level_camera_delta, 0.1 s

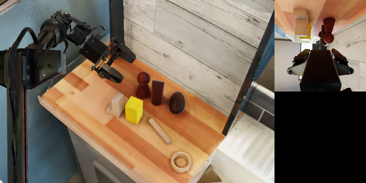R -29 570 473, 79 47 -38, 42 2 91, 54. Camera 672, 0 81 58, 100 0 0

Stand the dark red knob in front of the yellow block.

R515505504503501503501
